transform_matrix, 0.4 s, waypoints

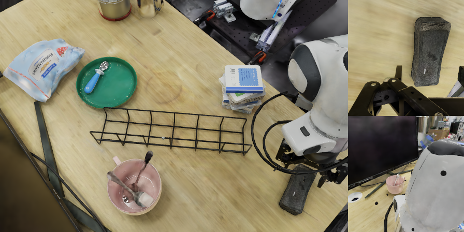R 419 470 79, 10 22 -97, -33 93 18, 77. Camera 774 402 757, -30 -34 -89, -75 66 0
matrix: -0.938 -0.332 0.098 0.419 -0.305 0.927 0.219 0.470 -0.163 0.176 -0.971 0.079; gripper: 0.077

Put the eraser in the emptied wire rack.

matrix: -0.947 -0.314 0.069 0.418 -0.293 0.931 0.220 0.480 -0.133 0.188 -0.973 0.072; gripper: 0.076
